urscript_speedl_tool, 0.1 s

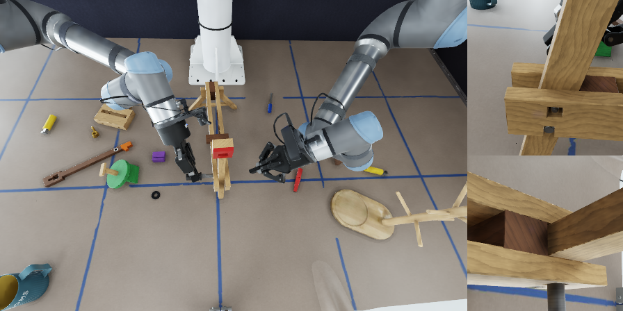R -85 540 180, 35 68 -64, 10 -71 -70, 19. L 88 554 204, -78 60 -15, -19 0 98, 0. Camera 703, 4 91 41, 100 -5 0

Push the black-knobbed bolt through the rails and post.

speedl(in_tool([0.019, -0.001, 0.010, 0.00, 0.00, 0.00]), a=5) # right
rq_move(254) # right
speedl(in_tool([0.000, 0.000, 0.000, 0.00, 0.00, 0.00]), a=5) # left
rq_move(255) # left
